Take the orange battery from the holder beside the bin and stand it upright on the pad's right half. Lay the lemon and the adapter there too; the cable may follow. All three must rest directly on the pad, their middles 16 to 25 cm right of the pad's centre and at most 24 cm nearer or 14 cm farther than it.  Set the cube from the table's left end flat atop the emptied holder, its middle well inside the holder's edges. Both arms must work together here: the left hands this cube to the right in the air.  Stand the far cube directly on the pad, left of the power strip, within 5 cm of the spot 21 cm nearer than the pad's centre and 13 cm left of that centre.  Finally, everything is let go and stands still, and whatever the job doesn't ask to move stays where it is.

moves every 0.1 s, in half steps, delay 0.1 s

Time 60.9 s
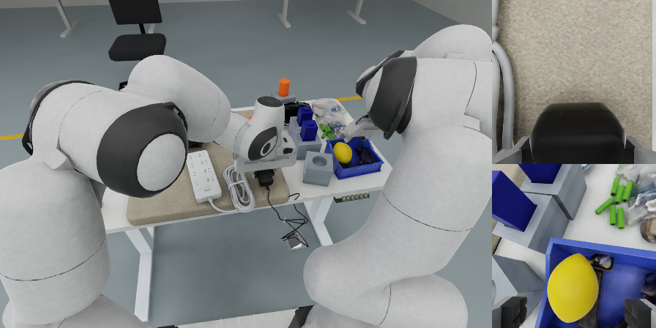C546 R602654427460591512584531543076e575549328 L517665394499600499598501517050e458551313

R495504493 L516518517
R495502493 L516516517
R495500493 L512514514
R495500493 L510512514
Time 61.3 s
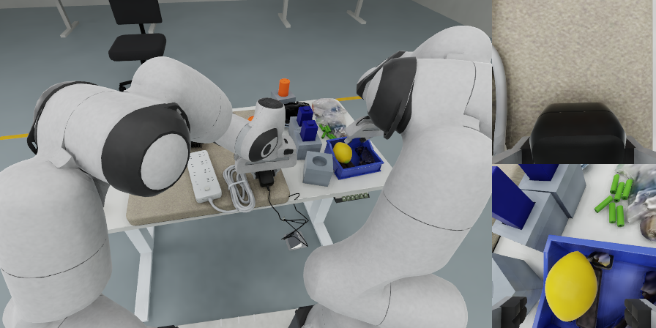C546 R602655427460591512584532543076e575549328 L518666394500600499598501517050e459552313

R495500493 L508510513
R495500493 L506510513
R495500493 L506510513
R495500493 L506510511
R495500493 L506510511
R495500495 L506510511
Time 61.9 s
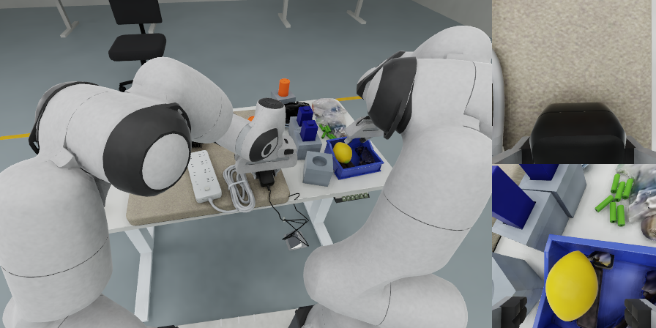C546 R602655427459591512584532543076e575550328 L518666394500600499598500517050e459552314

R496498497 L506510511
R496498497 L506510511
R498498500 L506510511
L505508509
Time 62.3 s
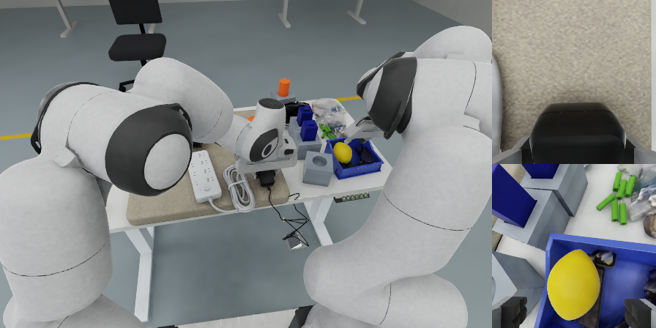C546 R602655426459590511584533543076e575550328 L519667395500600500598500517050e459552314

L503504505
L500506502
L500504502
L500504502
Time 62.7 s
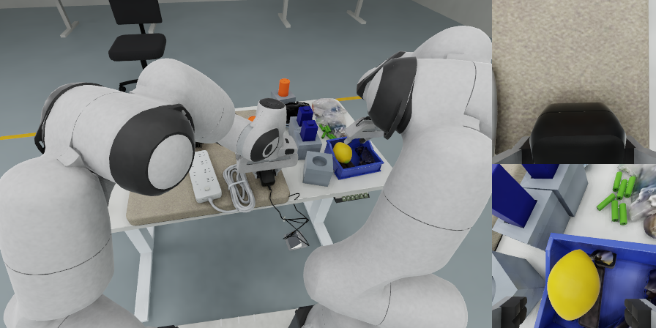C546 R602655426459590511584533543076e575550328 L519667396500600500598500517050e460553315

L500504502
L500504500
L500504500
L498504500
L498504500
L498504500
R494508499 L498504500500500500519
R490520500 L498504500500500500519
R484530501 L500504500500500500514
R483538503
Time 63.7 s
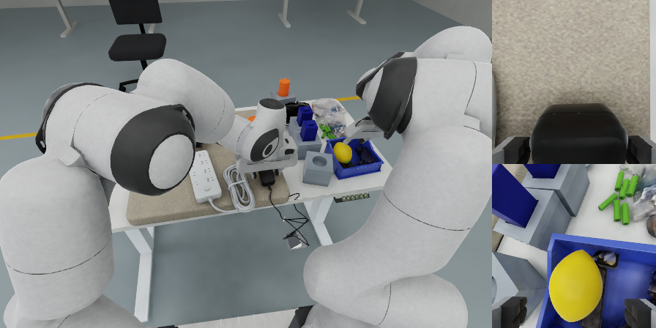C546 R600656426458590511584534543076e575550329 L519667396500600500598500517070e460553315

R485546508 L500478500
R488550512 L500452500
R488552512 L498426498
R490552515 L493404491
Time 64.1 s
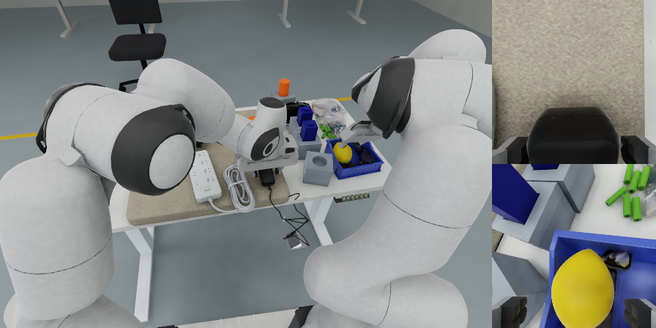C546 R597660426457590510583535543076e575550330 L520666397500600501598499517066e460553314

R488552514503500494500 L472398483494494499512
R488550514503500494500 L455400477491488494512
R490542513503500494500 L428426468487482490507
R494536513503502494500 L407452463484478487500
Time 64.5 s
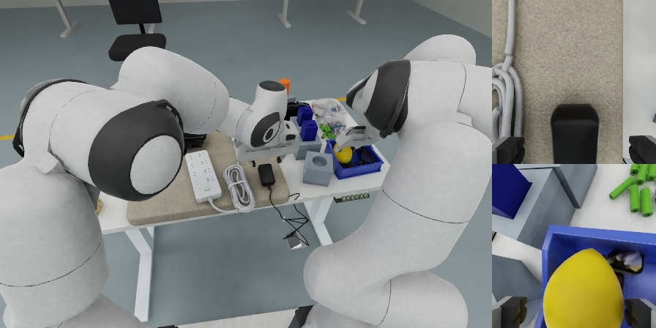C546 R595666426457590510583535544076e576552332 L518653399501600502598499521078e457549310

R496530512503502494500 L397474457484480487500
R498522512503502494500 L392484452484482487500
R500518510503500494500 L394488451484484487500
R500516510503500494500 L399486449486486486500
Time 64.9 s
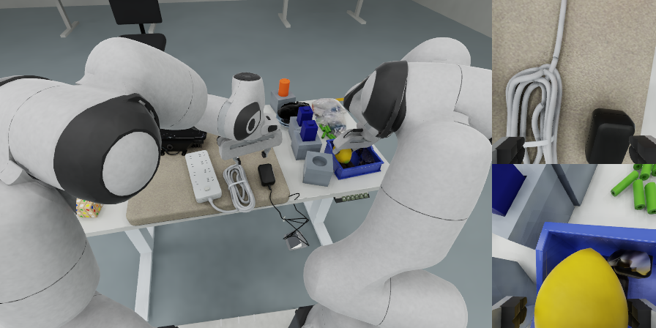C546 R594668427456589510583535544076e576553334 L505650398506600497594495534078e451545305

R502514511503502494500 L399484447486484486500
R502514511503502494500 L399484447486484484500
R503514509503502494500 L403484448486484484500
R503514509501502494500 L403484448486486484500
